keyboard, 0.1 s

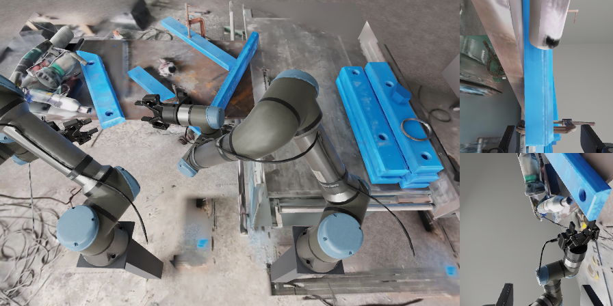R -319 734 633, -94 20 26, 13 95 -28, 65. L -604 931 714, 81 1 58, 1 -100 1, 64. Camera 955, 2 85 52, 100 -2 0

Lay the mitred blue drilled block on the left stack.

R> d1 L> d1 r1 s1
